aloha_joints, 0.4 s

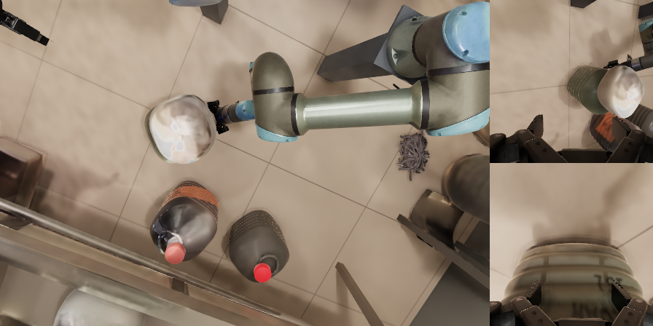R joints 211 27 64 -215 -84 -10, -458 122 125, -39 40 -83, -72 -70 0, 87. L joints 206 -59 114 -129 -71 -65, -402 621 637, -18 -41 -89, 1 -91 42, 87. Camera -314 85 1531, -18 -14 -97, 43 -90 5
[3.591, -1.022, 1.995, -2.243, -1.231, -1.127, 0.99, 3.689, 0.463, 1.118, -3.746, -1.460, -0.171, 1.00]

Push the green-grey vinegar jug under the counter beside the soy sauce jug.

[3.591, -1.022, 1.995, -2.243, -1.231, -1.127, 0.99, 3.686, 0.443, 1.120, -3.750, -1.449, -0.177, 1.00]
